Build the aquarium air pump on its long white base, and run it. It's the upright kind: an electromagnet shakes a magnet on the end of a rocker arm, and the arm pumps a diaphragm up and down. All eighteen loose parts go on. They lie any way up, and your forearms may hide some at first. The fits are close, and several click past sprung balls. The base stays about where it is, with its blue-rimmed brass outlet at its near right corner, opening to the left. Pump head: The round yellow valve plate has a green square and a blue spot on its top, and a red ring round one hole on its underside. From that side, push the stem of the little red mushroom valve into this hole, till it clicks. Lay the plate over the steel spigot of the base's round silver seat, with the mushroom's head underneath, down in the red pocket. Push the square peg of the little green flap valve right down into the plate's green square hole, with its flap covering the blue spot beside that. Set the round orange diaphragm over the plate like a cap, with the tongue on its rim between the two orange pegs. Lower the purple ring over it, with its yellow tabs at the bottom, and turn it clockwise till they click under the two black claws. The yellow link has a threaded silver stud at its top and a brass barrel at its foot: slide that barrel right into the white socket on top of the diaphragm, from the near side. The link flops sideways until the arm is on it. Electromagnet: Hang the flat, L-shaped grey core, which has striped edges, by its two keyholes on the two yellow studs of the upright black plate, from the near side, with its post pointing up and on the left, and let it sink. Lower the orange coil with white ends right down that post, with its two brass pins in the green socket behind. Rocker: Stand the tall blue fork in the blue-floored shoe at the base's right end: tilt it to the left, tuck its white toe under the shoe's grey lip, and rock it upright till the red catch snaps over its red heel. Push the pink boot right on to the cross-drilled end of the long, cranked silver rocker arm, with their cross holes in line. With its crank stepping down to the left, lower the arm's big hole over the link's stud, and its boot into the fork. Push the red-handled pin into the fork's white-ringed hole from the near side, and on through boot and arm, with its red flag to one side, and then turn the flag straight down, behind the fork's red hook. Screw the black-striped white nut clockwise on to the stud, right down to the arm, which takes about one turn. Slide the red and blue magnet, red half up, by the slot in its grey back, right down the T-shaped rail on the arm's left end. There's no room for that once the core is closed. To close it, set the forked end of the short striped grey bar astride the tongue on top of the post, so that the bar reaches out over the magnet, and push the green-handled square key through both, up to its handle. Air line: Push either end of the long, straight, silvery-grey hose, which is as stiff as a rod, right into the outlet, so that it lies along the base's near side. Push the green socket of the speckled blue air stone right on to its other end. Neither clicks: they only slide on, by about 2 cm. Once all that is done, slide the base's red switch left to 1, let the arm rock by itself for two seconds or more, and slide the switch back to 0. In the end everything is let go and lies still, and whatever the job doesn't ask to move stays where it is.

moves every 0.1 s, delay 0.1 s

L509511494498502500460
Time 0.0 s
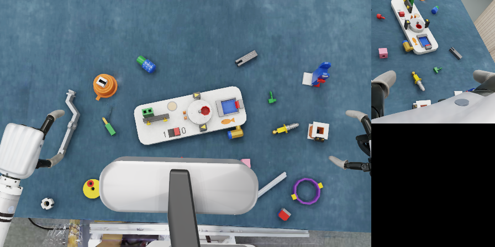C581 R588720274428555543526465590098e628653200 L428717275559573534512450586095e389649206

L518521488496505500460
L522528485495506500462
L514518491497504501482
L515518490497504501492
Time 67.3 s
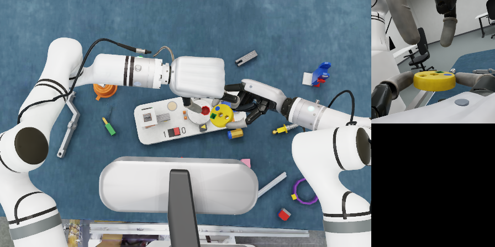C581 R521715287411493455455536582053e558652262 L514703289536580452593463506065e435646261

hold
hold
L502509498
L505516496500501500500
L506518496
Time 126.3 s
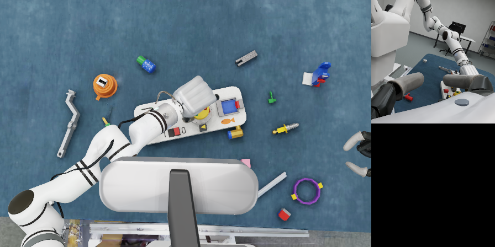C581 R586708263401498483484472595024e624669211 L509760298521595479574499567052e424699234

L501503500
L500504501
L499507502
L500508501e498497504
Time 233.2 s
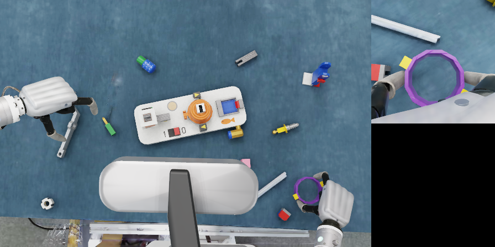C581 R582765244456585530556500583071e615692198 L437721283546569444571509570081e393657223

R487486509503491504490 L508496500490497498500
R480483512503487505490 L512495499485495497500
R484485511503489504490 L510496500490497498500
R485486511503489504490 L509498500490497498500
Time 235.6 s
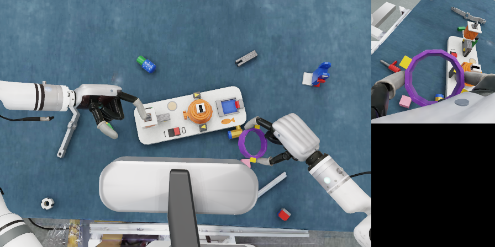C581 R539730273418555483468479592071e614655237 L467717282575481437559562552082e411666246

R485488511505489502490 L510502499489496498500
R480483514504486505490 L514501501485495497500
R484486512505490503490 L511502500490497497500
R484488510505489503490 L511501500490497497500
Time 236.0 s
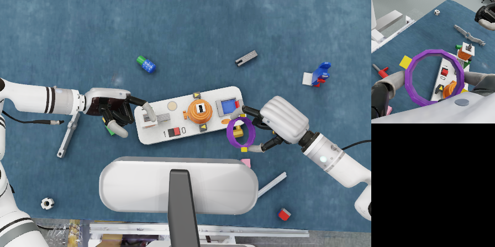C581 R532723279419551473453471583071e609652244 L473717281577466446560568543082e414670248

R478484512504486506490 L514501501485495496500
R483487511505489504490 L511502499489497497500
R483488509504489503490e482502514 L511501499489497497500
R479484512504486505490e476505516 L513500500485495497500
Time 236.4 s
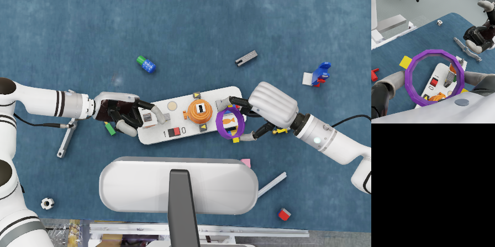C581 R525718283420548463444465575071e604653248 L477717281578455456561571535082e416673248

R483486510505489504490 L510502499489497498500
R494497503502496501490 L511502500489496497500
L515501501485494496500
L518502498483494495500
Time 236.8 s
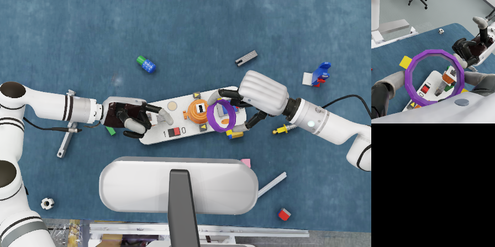C581 R521714286423546456438460567071e599654252 L483716281578445471562575525082e417676248

L518502499482494495500
L518503499482495495500
L518503500482495495500
L518503500482494496500
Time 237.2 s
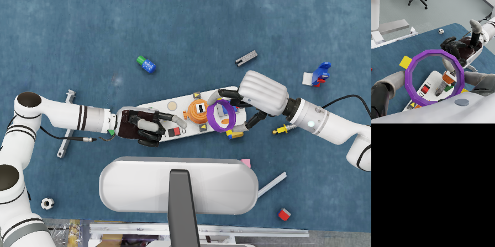C581 R521714286423546456438460567071e599654252 L490716281575435492566575510082e417679246

L519503499482494496500
L518504499483494495500
L518505499483494495500
L517506499483495496500
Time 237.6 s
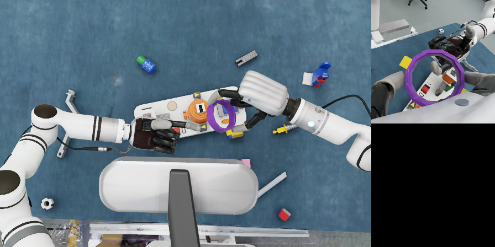C581 R521714286423546456438460567071e599654252 L498717280571431516570571497082e416683243

L515506500486495496500
L512506500489496497500
L509506500490497498500
L507505500492498499500
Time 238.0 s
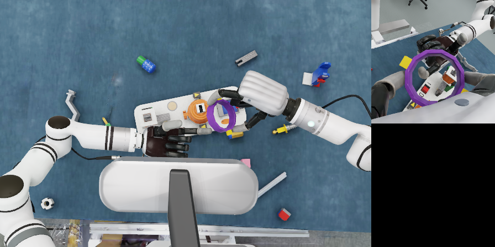C581 R521714286423546456438460567071e599654252 L503719280566432533574566488082e417686241

L506505500493498499500
L506505500494497499500
L506506500493497499500
L505505500494498499500
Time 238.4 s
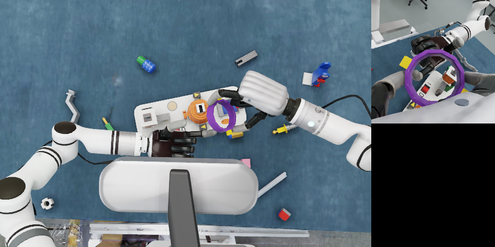C581 R521714286423546456438460567071e599654252 L506720280563435542576563484082e417687240

L503504500
L501503500
L499502500
L499502501
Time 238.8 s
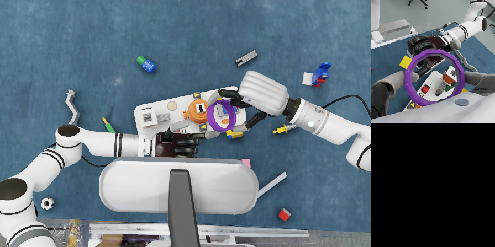C581 R521714286423546456438460567071e599654252 L507721280562435545577562483082e417688240

L499502501
L499502501
L499502501
hold
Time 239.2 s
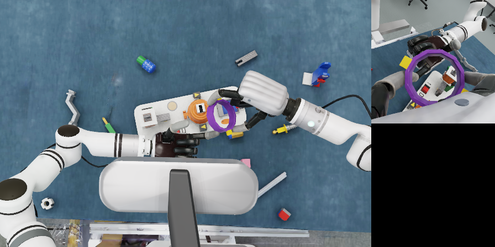C581 R521714286423546456438460567071e599654252 L507721280562436545576562483082e417688240

hold
L503502500497499499500
L506503500495498498500
L508503499494498498500
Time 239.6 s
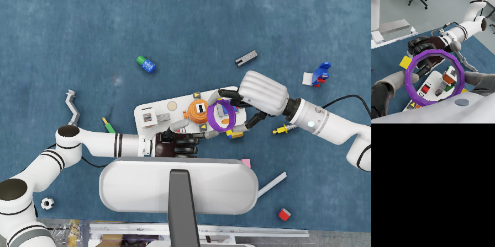C581 R521714286423546456438460567071e599654252 L508722280562437547577561482082e417689239

L508503498493498498500
L507503499493498498500
L506503499495499498500
L504501499
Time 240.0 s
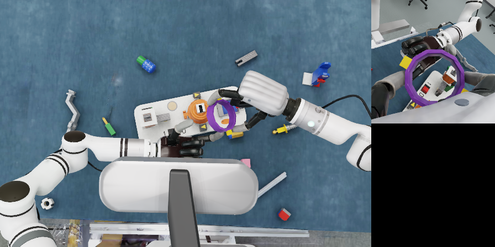C581 R521714286423546456438460567071e599654252 L510723280559440554579558479082e418690238

hold
hold
hold
L508493506
L514486513499500499500
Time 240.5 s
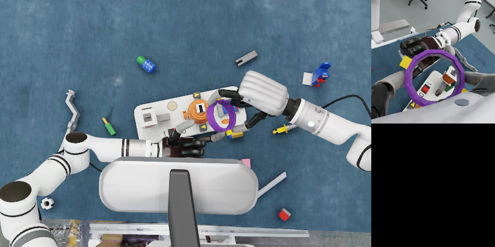C581 R521714286423546456438460567071e599654252 L511723280558441555579557478082e418690239

L514484515
L511487512
L508491509
L505492507
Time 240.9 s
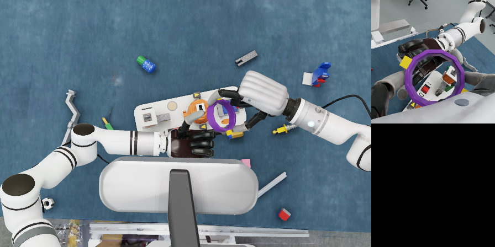C581 R521714286423546456438460567071e599654252 L517718285558441556579556477082e420689242

L502496504
L500498502
L500498501
hold
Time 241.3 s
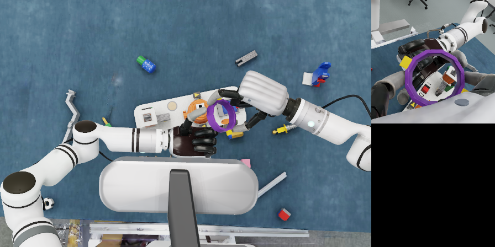C581 R521714286423546456438460567071e599654252 L517717286558441556579557478082e421688243

hold
hold
hold
L500500500500500500460
L500500500500500500460
